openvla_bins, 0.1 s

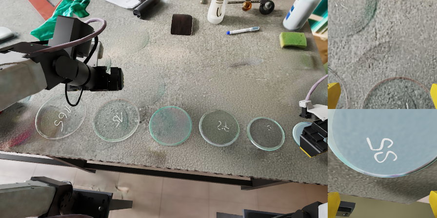R 441 104 510, 12 76 63, 96 -25 12, 93. L -189 -81 558, 3 -2 100, 100 -3 -3, 94. Camera 556, -4 -45 -89

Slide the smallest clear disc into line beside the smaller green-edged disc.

127 124 126 125 126 126 255 128 128 128 128 128 128 254
